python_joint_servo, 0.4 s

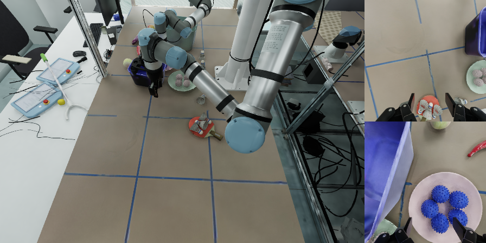R joints 39 -44 81 -90 116 53, 535 -104 95, 0 -1 -100, 11 -99 0, 88. L joints -67 -106 -117 -72 -136 -21, 501 444 297, -2 -7 -100, -22 -97 7, 70. Camera 369 1119 988, 0 -58 -82, -100 -2 1
right.servo_j([0.680, -0.760, 1.410, -1.571, 2.020, 0.933])
right.gripper.move(0.088)
left.servo_j([-1.172, -1.842, -2.036, -1.251, -2.373, -0.367])
left.gripper.move(0.070)

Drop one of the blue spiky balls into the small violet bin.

right.servo_j([0.679, -0.761, 1.410, -1.570, 2.020, 0.934])
